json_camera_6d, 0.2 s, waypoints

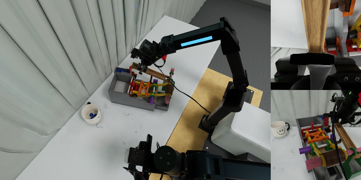R 27 -134 936, -46 25 85, -43 77 -46, 30. L -27 243 546, -83 16 53, -16 84 -52, 44. Camera 874, -1 -52 -86
{"right": {"position": [0.027, -0.134, 0.936], "rotation": [0.775, 0.583, 0.243, -0.435, 0.771, -0.465], "gripper": 0.030}, "left": {"position": [-0.027, 0.243, 0.546], "rotation": [0.526, 0.517, 0.675, -0.164, 0.840, -0.517], "gripper": 0.044}}

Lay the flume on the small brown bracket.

{"right": {"position": [0.043, -0.123, 0.925], "rotation": [0.782, 0.565, 0.263, -0.404, 0.781, -0.476], "gripper": 0.000}, "left": {"position": [-0.027, 0.243, 0.546], "rotation": [0.526, 0.518, 0.675, -0.164, 0.840, -0.517], "gripper": 0.045}}
